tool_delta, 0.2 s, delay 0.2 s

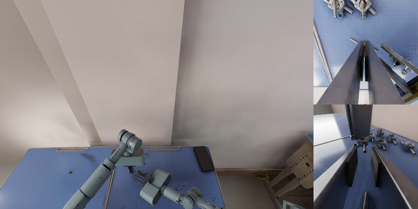R -107 837 364, -75 38 54, 58 0 81, 23. L -143 809 380, 0 100 0, 100 0 2, 1. Base. Camera 872, 0 66 75, 100 1 0

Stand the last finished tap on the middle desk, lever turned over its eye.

R500500500500500500499 L541525502500500500499 B500500501
